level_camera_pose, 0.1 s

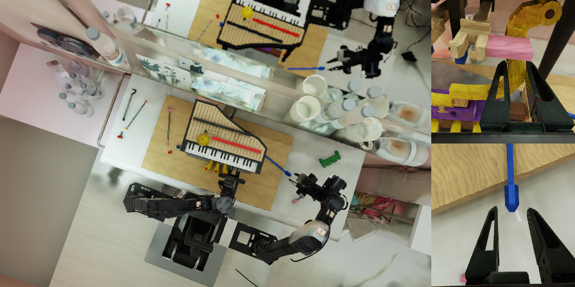R 350 1188 -82, -52 74 42, 63 0 78, 28. L 89 1066 -8, 29 4 96, 95 -15 -29, 16. Camera 1296, 0 100 6, 100 0 0
R587797229448574542563500578028 L522766248529504596595485471016

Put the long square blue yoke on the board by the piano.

L522767249530502595594484471000
